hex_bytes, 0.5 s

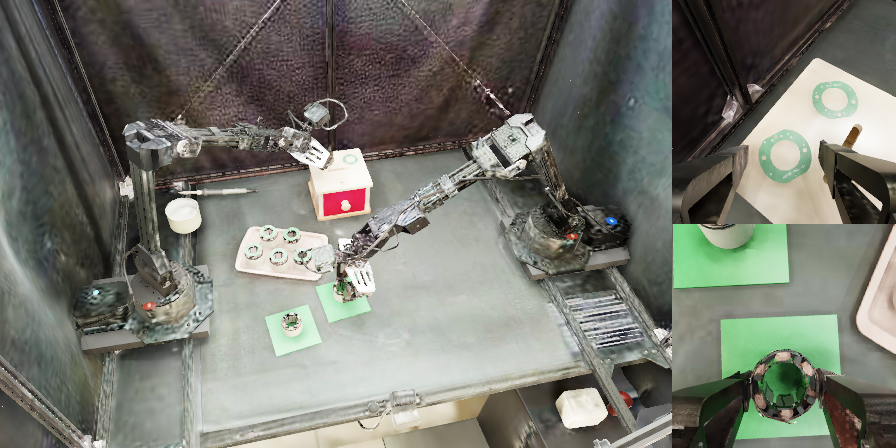R 16 1005 678, -36 93 -10, -28 0 96, 46. L -34 910 1039, 48 70 53, 74 0 -67, 52. Camera 1040, 0 75 66, 100 0 0

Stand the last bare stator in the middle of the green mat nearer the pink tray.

7F580082E8008008006488027FD8027FD800807003
